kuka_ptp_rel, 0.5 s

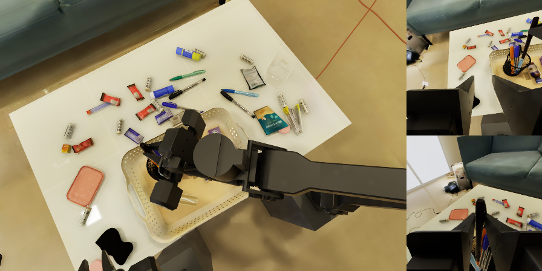R joints 50 83 55 6 4 11, 301 110 219, 65 67 -36, 66 -73 -16, 12. L joints 26 39 66 -74 16 28, 170 261 267, 71 5 -70, -8 -99 -14, 26. Camera 178 60 651, 22 -13 -97, -50 -86 0

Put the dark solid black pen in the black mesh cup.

R: PTP_REL {A1 0.79, A2 4.54, A3 -10.51, A4 15.08, A5 0.72, A6 0.26}
R: GRIP(11.7)
L: GRIP(26.4)
